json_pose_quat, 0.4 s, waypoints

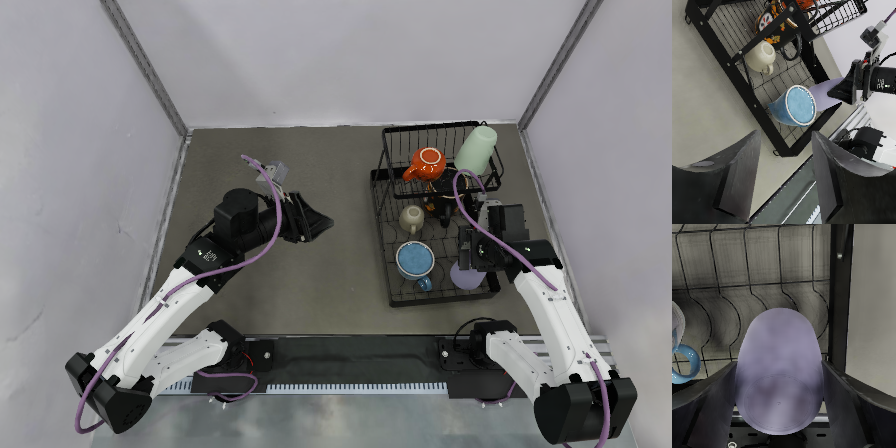R 197 -291 125, 50 2 -87, 2 -100 -1, 62. L 225 71 293, 60 -75 -29, -48 -62 62, 40. Camera -154 20 962, 48 3 -88, 0 -100 -3
{"right": {"position": [0.197, -0.291, 0.125], "rotation": [0.008, -0.966, -0.010, -0.256], "gripper": 0.062}, "left": {"position": [0.225, 0.071, 0.293], "rotation": [0.427, 0.801, -0.078, 0.414], "gripper": 0.040}}

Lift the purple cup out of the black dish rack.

{"right": {"position": [0.232, -0.279, 0.174], "rotation": [0.071, -0.923, 0.052, -0.374], "gripper": 0.021}, "left": {"position": [0.229, 0.071, 0.305], "rotation": [0.491, 0.767, -0.015, 0.414]}}
